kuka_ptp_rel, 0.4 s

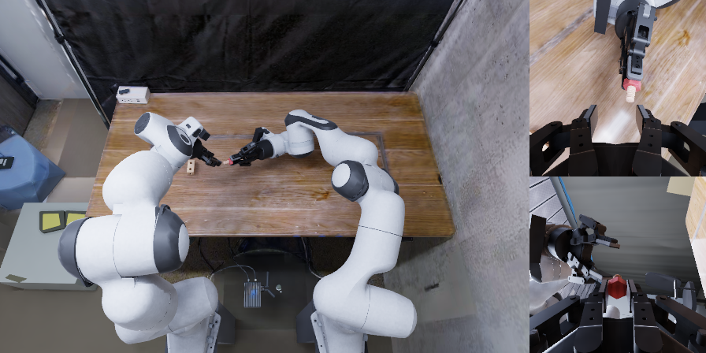R joints -17 70 37 -80 55 85 -88, 538 109 186, -48 84 26, -13 22 -97, 21. L joints 19 -1 -17 -136 -44 135 37, 520 181 225, 15 -48 -86, -77 -61 20, 44. Camera -91 2 1246, 46 0 -89, -1 -100 0

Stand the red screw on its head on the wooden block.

R: GRIP(0.3)
L: PTP_REL {A1 -1.94, A2 -0.13, A3 -0.25, A4 -2.43, A5 -11.78, A6 3.39, A7 15.55}
